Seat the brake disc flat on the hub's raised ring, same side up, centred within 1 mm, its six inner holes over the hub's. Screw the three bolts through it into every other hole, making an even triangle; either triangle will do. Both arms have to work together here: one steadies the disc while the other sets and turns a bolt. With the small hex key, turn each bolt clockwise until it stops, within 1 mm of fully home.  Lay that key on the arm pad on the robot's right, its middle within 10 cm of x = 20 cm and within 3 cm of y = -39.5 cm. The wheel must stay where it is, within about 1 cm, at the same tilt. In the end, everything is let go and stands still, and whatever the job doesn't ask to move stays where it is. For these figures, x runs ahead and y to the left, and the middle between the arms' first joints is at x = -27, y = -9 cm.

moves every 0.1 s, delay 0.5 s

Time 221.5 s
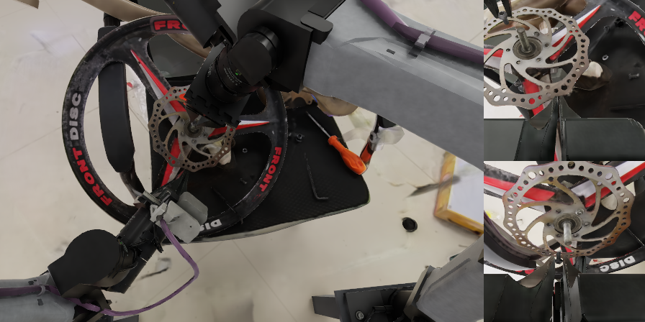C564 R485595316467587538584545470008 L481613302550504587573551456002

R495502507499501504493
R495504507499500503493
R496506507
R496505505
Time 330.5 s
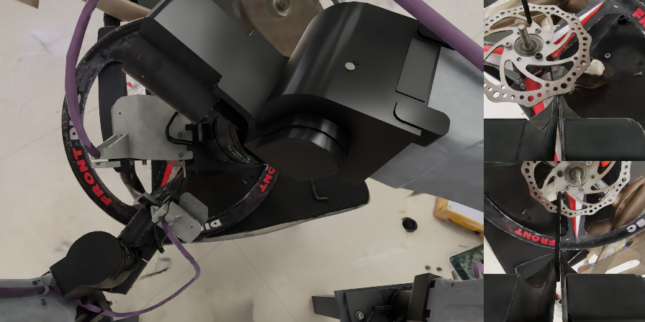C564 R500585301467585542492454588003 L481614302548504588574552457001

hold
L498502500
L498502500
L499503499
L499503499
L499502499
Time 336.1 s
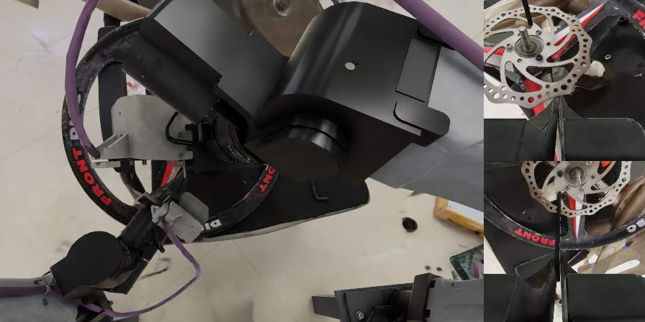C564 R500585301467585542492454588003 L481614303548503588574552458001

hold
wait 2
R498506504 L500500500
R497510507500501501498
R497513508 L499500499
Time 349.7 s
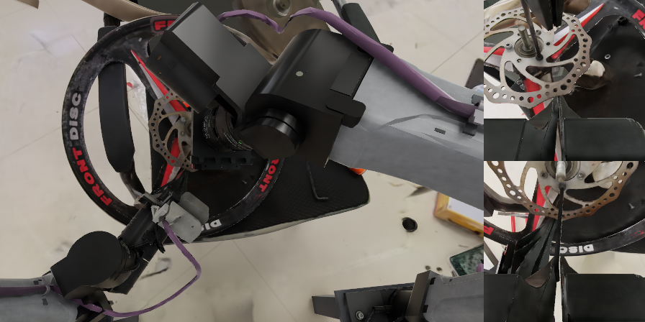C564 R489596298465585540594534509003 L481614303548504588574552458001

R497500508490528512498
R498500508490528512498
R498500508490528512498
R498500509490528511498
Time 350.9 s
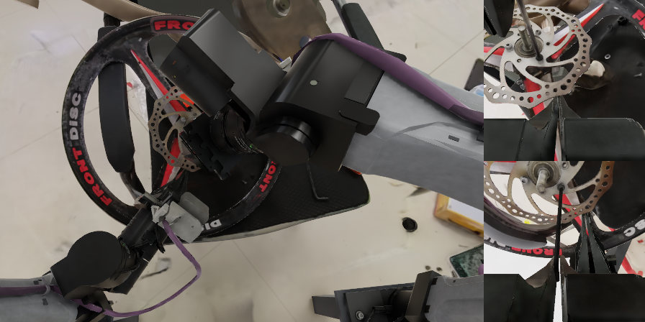C564 R485593300464584541555554437003 L481614303548504588574552458001

hold
hold
hold
hold
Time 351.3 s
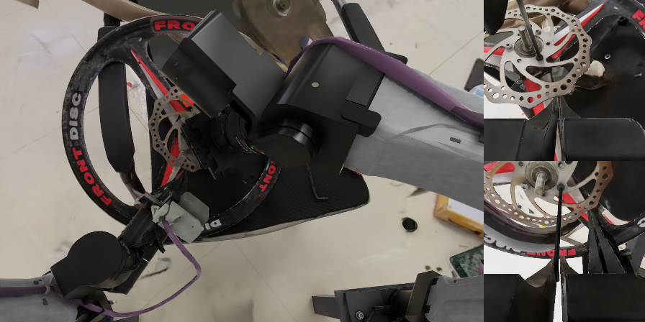C564 R484593301464584541547554430003 L481614303548504588574552458001

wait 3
R501501499502497498498
R501501498503493496498
R501501498503492496498
R501500498503493497498
R501496498503494498498
R502492498504495500498
R502492499503496500498
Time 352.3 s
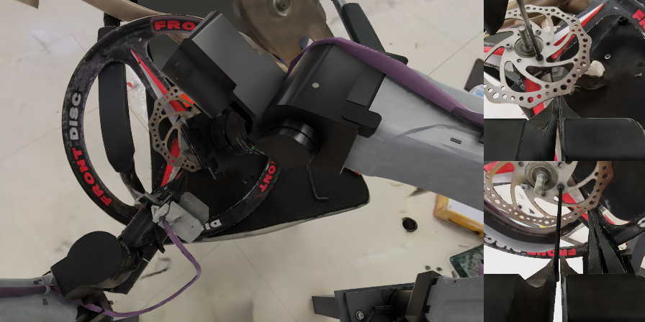C564 R485593301464584541548554431003 L481614303548504588574552458001

R502492499502498501498
R501492499
R501492500
R501492499
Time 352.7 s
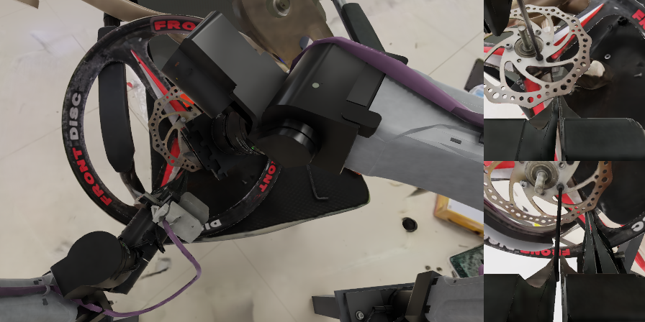C564 R485593300464584541554555436003 L481614303548504588574552458001

R501492500
R500492500
R500494500
R499496500
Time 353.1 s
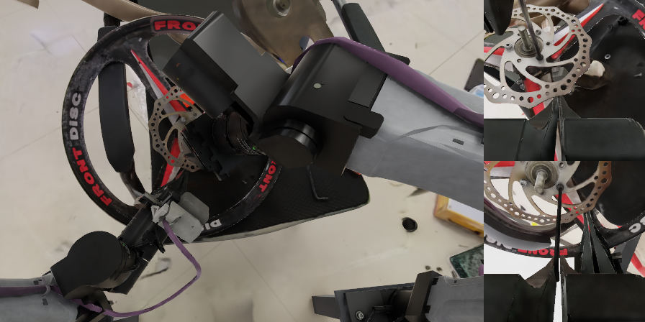C564 R485593300464584541555555437003 L481614303548504588574552458001

R499498500
R499498501
R499498501
R499498500
R499498501
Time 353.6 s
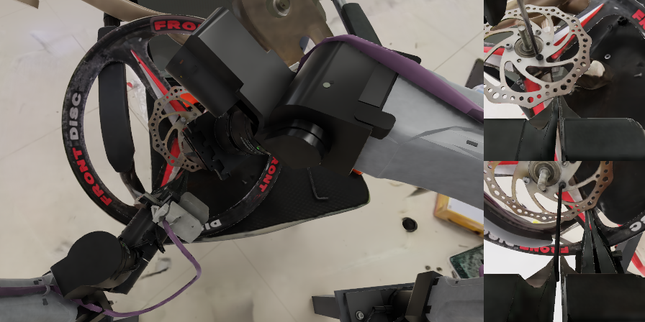C564 R486592300463583542554556437003 L481614303548504588574552458001

hold
R499498501
hold
R499498501
hold
R499498500
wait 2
R499498500
R499498500
hold
R500499500504493497498
R501499499507486493498
R502501499509481490498
R502503499510479489498
R503506500510478487498
R503508500510477486498
R502508500510477486498
R501512499510476486498
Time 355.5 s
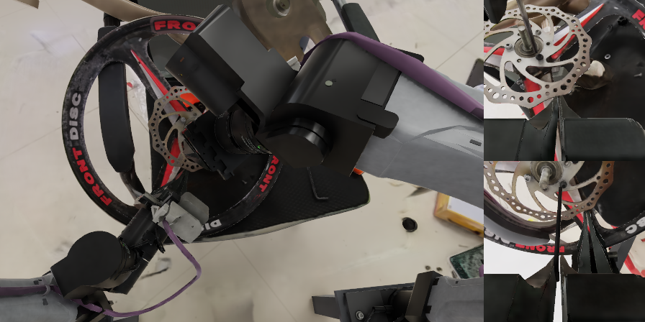C564 R486591299462583542563556446003 L481614303548504588574552458001

R502514499510476485498
R502514500510476485498
R502513500510476485498
R502513501510476485498
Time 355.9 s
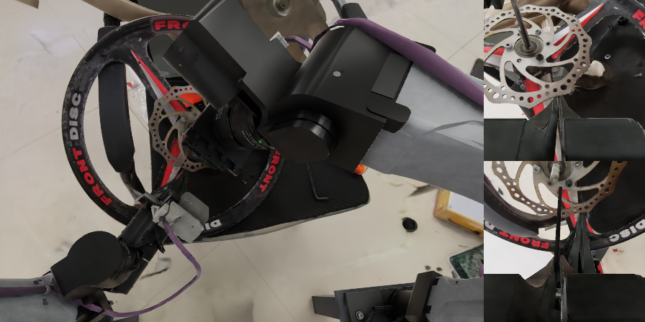C564 R487590298461582542578554467003 L481614303548504588574552458001

R502513501510476484498
R502512502510477484498
R502512502510477484498
R502512503511477485498
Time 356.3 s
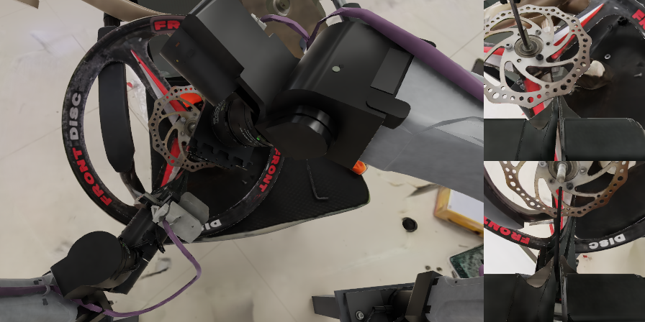C564 R489591298461582542588546492003 L481614303548504588574552458001

R503512504511476485498
R503512504511477484498
R502511504511476484498
R501511504511477484498
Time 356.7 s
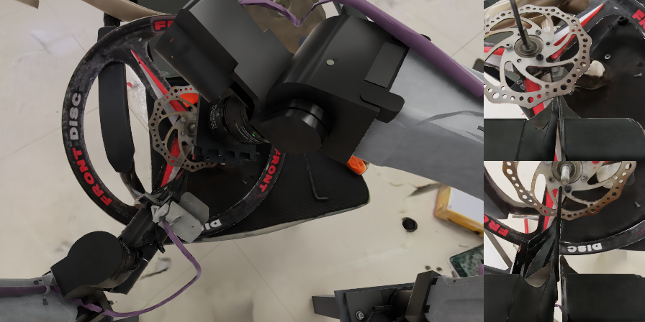C564 R490592298462583542593534516003 L481614303548504588574552458001

R501510503511476484498
R501510503511476484498
R501510504511476485498
R500509504510476485498
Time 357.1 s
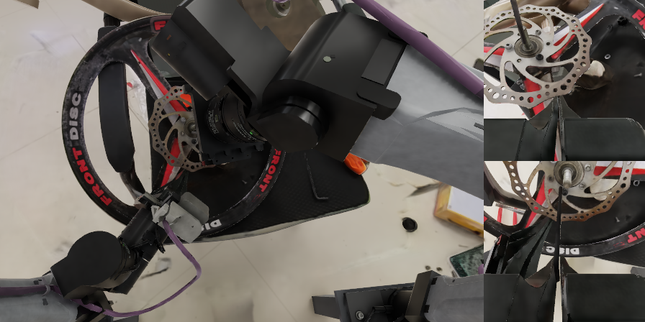C564 R492592300462583542590521539003 L481614303548504588574552458001

R500510504510476484498
R499509504510476484498
R499509504510476484498
R499509505511476485498
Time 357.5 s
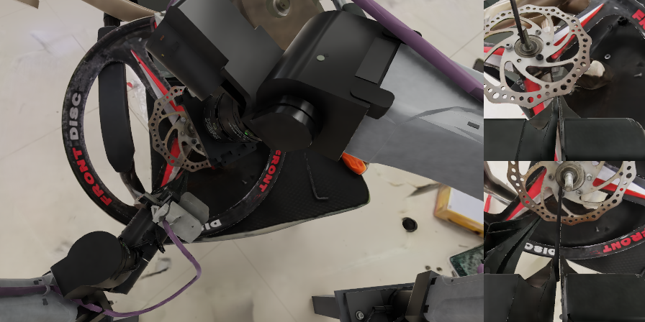C564 R494593301463583542580505560003 L481614303548504588574552458001

R499508505511476485498
R499509504511476484498
R498509503508483488498
R497510501504489492498
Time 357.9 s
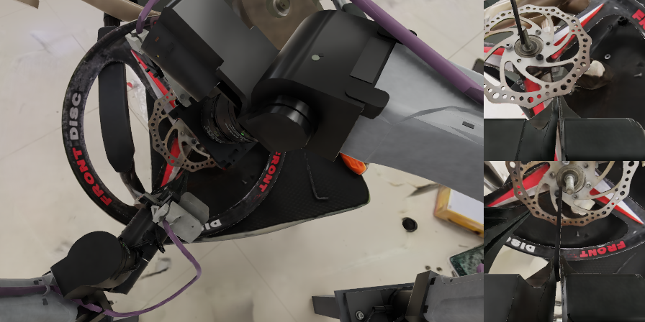C564 R495593302464583542563489577003 L481614303548504588574552458001

R496510500502495494498
R496510500501497496498
R496510499500498496498
R495511499500499497498
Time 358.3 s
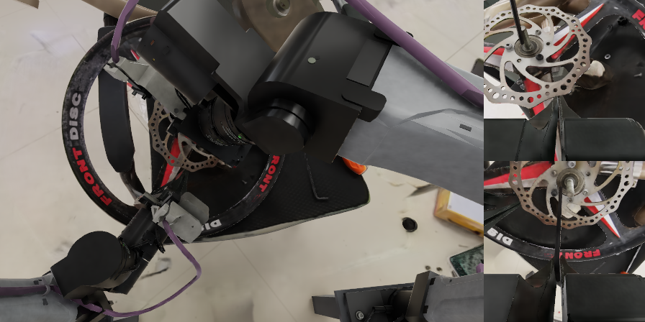C564 R496592303464583542543475587003 L481614303548504588574552458001

R496509499
R497505500
R499502500
hold
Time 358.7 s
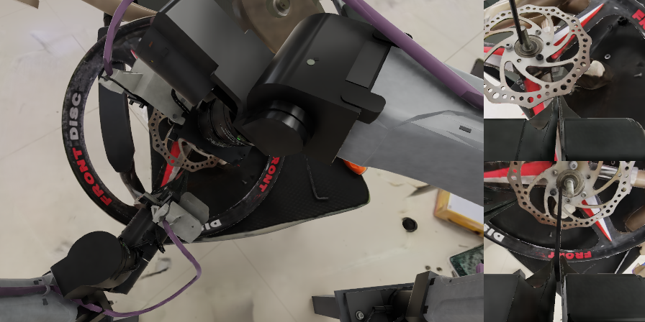C564 R496592304464583542539472588003 L481614303548504588574552458001

hold
hold
hold
R500504499499500499498
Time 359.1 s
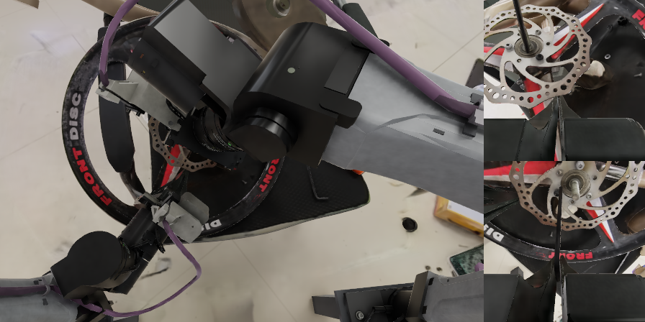C564 R496594303466584542537471588003 L481614303548504588574552458001

R500507498
R500506498
R501505498
R502505498
R503505498
R503505498
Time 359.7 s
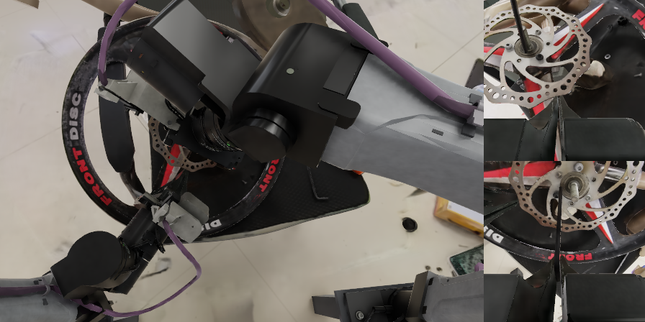C564 R495595303466584542537471588003 L481614303548504588574552458001

R503505498
R503505498
R502504498
R501502499
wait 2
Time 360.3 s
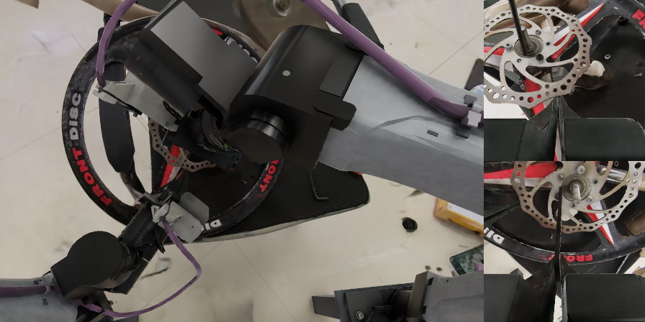C564 R495595303466584542537471588003 L481614303548504588574552458001

R501501499500500499498
R502501499
R502501499
hold
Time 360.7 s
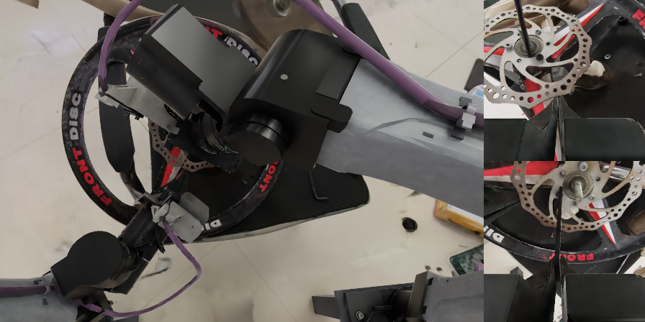C564 R495596303466585541537471588003 L481614303548504588574552458001

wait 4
R500499500499501501498
R499500500499503502498
R499501501498505503498
R498503501497507504498
R497504501496509505498
R497505501495511506498
R496507501494515507498
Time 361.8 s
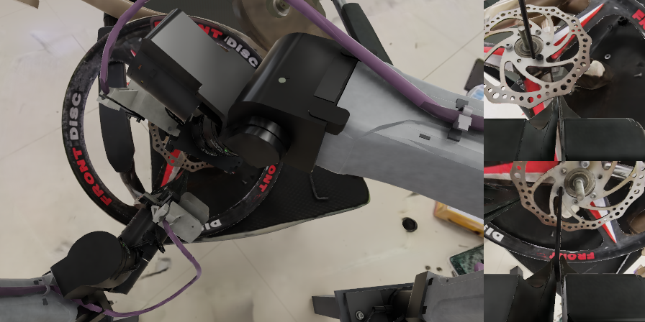C564 R495596303467585541537472588003 L481614303548504588574552458001

R495507499492518509498
R495508499491520510498
R495509500490522511498
R494510501490522511498
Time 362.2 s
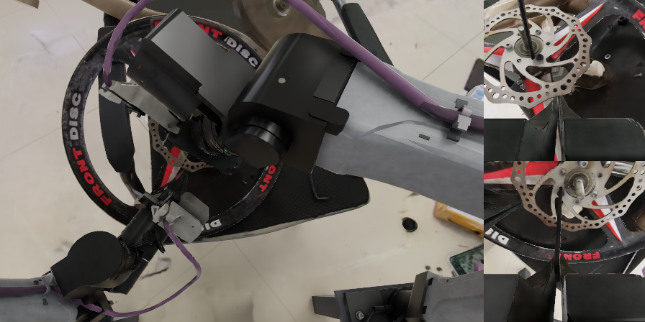C564 R495597302467585542545475586003 L481614303548504588574552458001

R494510502490523511498
R495509503489523511498
R496509503489523511498
R496508503489523511498
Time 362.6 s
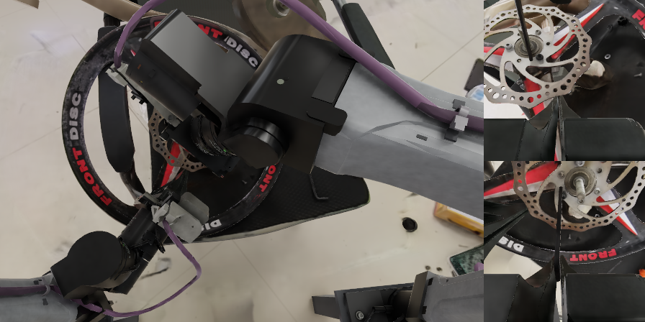C564 R493597301466584542561486578003 L481614303548504588574552458001

R497508503489523511498
R498508504491518508498
R500508504493512505498
R502507505495507502498
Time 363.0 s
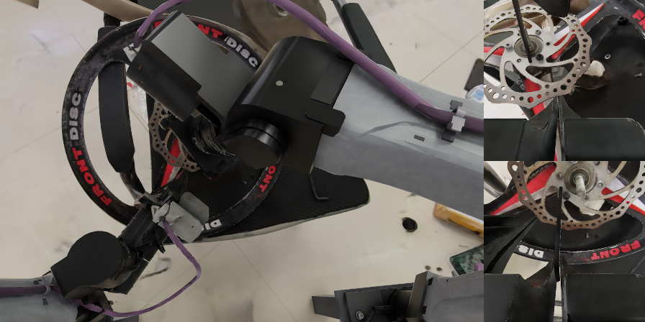C564 R491598300466584542576499564003 L481614303548504588574552458001

R503507505497504501498
R500500500500500500498
hold
hold
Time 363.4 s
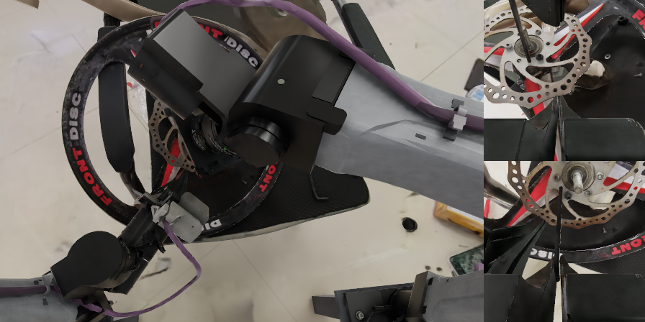C564 R490597299465584543586510550003 L481614303548504588574552458001

R501500502
R501500502
hold
hold
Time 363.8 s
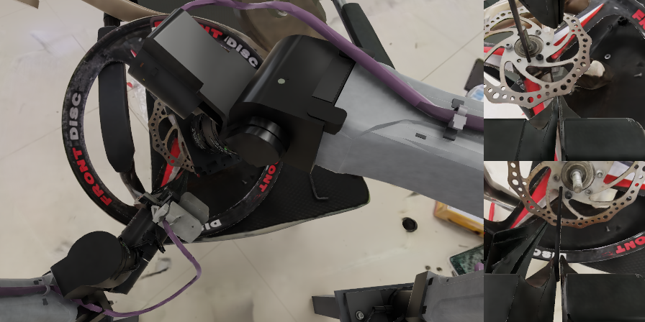C564 R490597299465584543587511549003 L481614303548504588574552458001

hold
R501498499
R501496496500499501498
R501495496
R502496497
R502495497
R502496497
R502496497
R502496498
R502496498
R501495499
R501495499
R500496499
R500498499
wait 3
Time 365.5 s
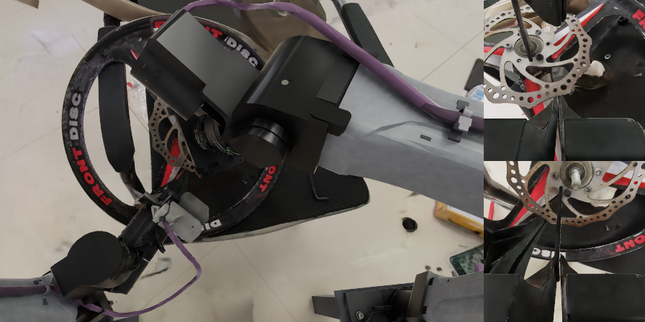C564 R490597299465583543587511549003 L481614303548504588574552458001

R502501500
R505502502500501500498
R506502502
R503500502
R501500503
R501500504
R501500504
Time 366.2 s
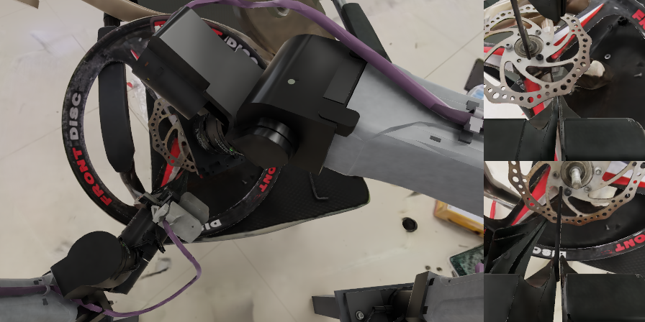C564 R491597298465583542586511549003 L481614303548504588574552458001

R500500504
R500500504
R500500504
R501500503
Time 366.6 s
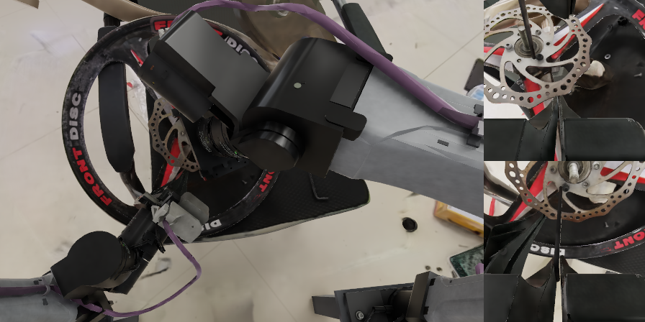C564 R492597298465584542586512549003 L481614303548504588574552458001

R500500502
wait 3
R501499502
R502500502500501500498
R501499502
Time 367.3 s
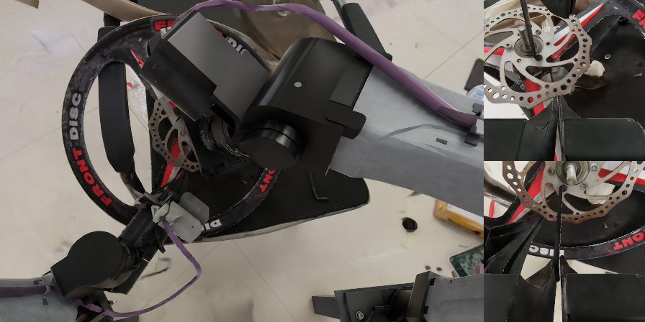C564 R492597298465583543587512549003 L481614303548504588574552458001

hold
hold
hold
R500501498
R499502496500499499498
R500502496
R500502497
R499502497
R500502497
R499502497
R499502497
R500502497
R500501498
hold
hold
R501502499
R501503498
R501502498
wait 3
R499501499
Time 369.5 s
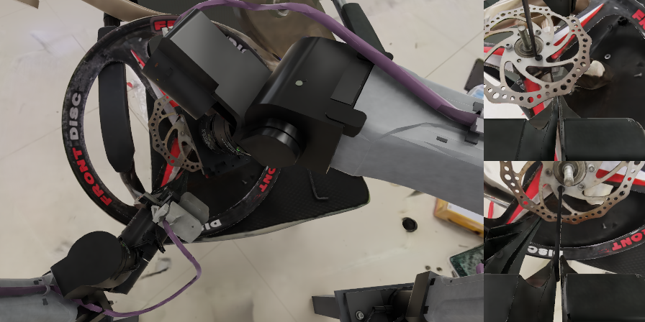C564 R493597299465584543587511548003 L481614303548504588574552458001

R498502500
R498501500
hold
hold
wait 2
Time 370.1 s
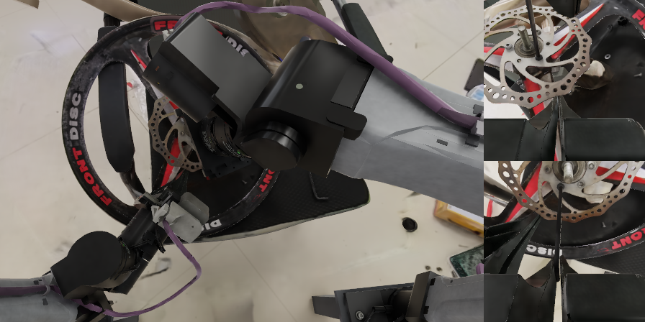C564 R493598298466584543587511549003 L481614303548504588574552458001

hold
hold
hold
hold
hold
hold
R500502502
R501502504499501500498
R501502503
R500502503
R500502502
R500502502
R500502501
R500502501
R499502501
R499502501
hold
R500500500
hold
hold
hold
hold
R501500500
hold
hold
hold
hold
R500500498500500500498
R500499496501499500498
R500499497
R500500497
R500500497
R500499496
R500500496
R500500497
R501500498
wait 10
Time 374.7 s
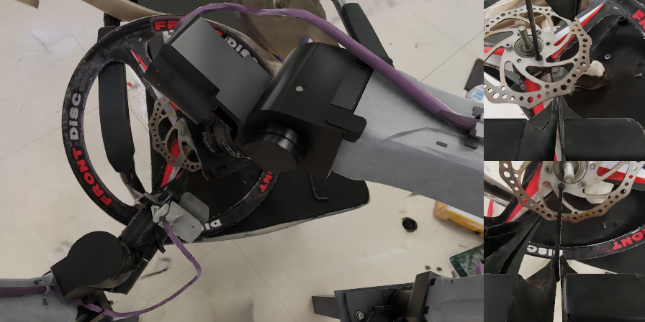C564 R493598298465583543587511549003 L481614303548504588574552458001

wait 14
R499500500
R499500501
hold
hold
hold
hold
R499500500499502501498
R498502501498503501498
R497503501498505502498
R495504502497507504498
R494505502495510505498
R494506503494512506498
R492507503493516508498
R490508503492518509498
R489509503491520511498
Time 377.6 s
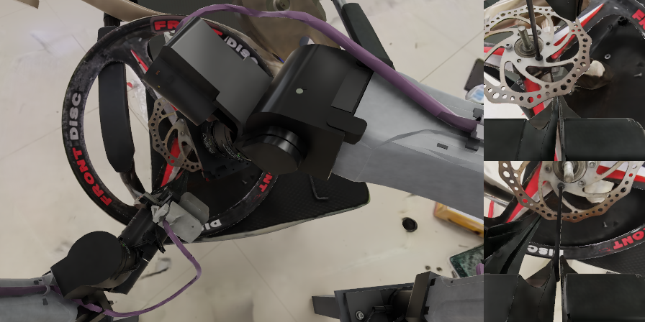C564 R493598298465583543588512546003 L481614303548504588574552458001

R488510504490521511498
R488510504490522512498
R488510504489522512498
R489509504489522512498
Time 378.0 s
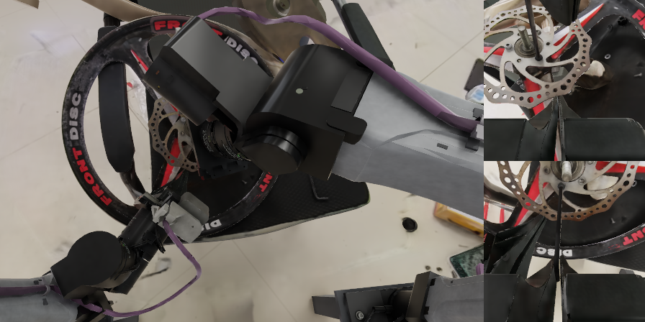C564 R491598298466583543592520535003 L481614303548504588574552458001

R490508504489522512498
R490508504489522512498
R491507504489523512498
R492506505488523512498
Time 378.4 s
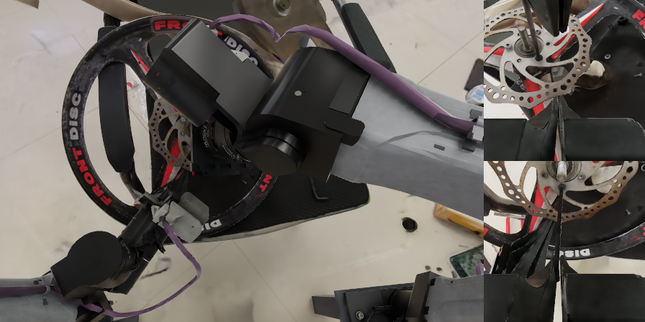C564 R489598297465583544594531515003 L481614303548504588574552458001

R492506505488523512498
R494507505491517509498
R495509505493511505498
R497510504495506503498
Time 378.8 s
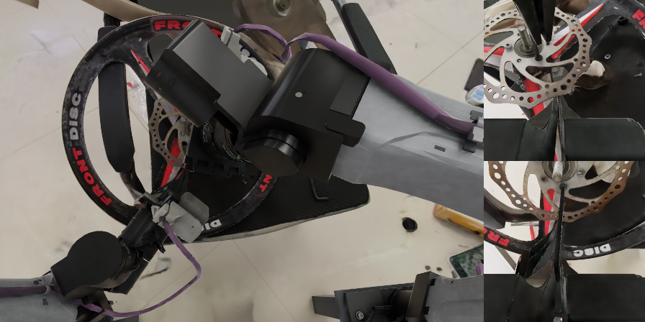C564 R487597297465583544591542493003 L481614303548504588574552458001

R497510504497503501498
R500500500500500500498
hold
hold
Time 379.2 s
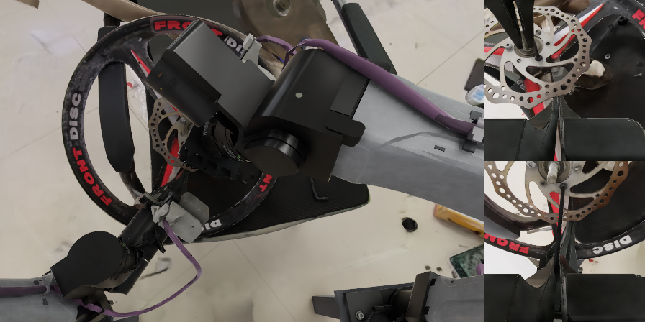C564 R486596298465583545584549475003 L481614303548504588574552458001

hold
R500500502
hold
hold
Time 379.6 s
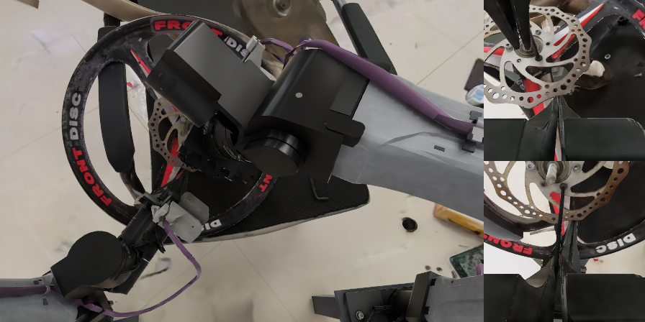C564 R486596298465583545583549474003 L481614303548504588574552458001

hold
R498499502497506504498
R497498502495512507498
R495499504493517510498
R494500505491520511498
R494501506491521512498
R494502507490522513498
R494501507490522513498
R495501507490523513498
R495501507490523513498
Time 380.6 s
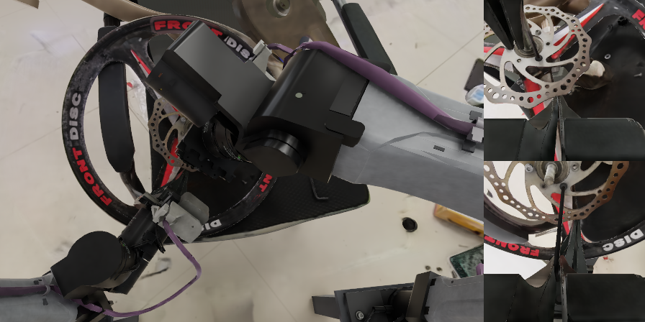C564 R485595299466583545576552462003 L481614303548504588574552458001

R496501508489523513498
R497502506492517509498
R498503505494511506498
R499504504496506504498
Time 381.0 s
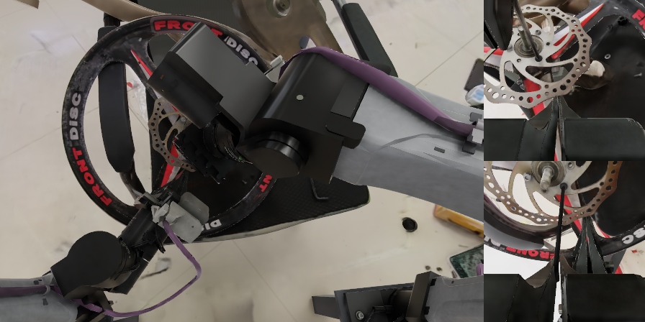C564 R483594300466582545561556444003 L481614303548504588574552458001

R499504503498504502498
R500500500500500500498
hold
hold
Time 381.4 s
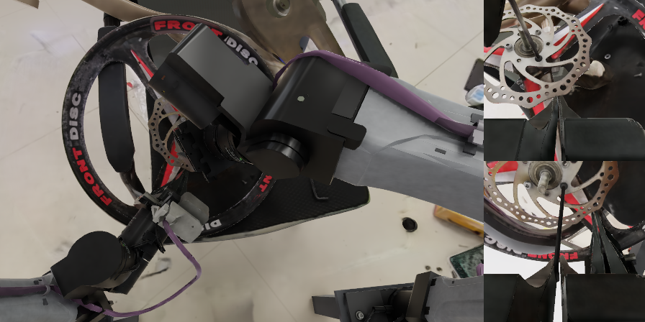C564 R483594301466582546545557431003 L481614303548504588574552458001

hold
hold
hold
hold
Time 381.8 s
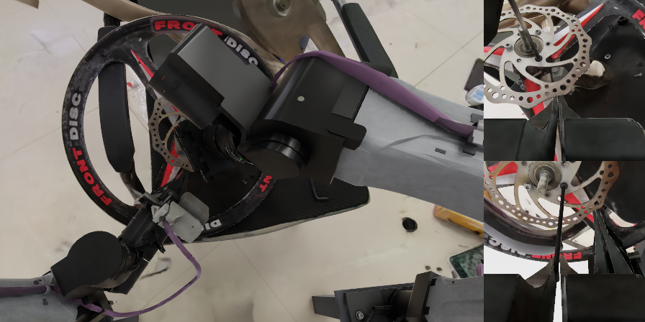C564 R483593301466582546543557430003 L481614303548504588574552458001

hold
R501501499502497498498
R501501498503493496498
R501501498503493496498
R501500498503494497498
R502496498503495498498
R502492498503495499498
R502492499503496500498
R502492499502498501498
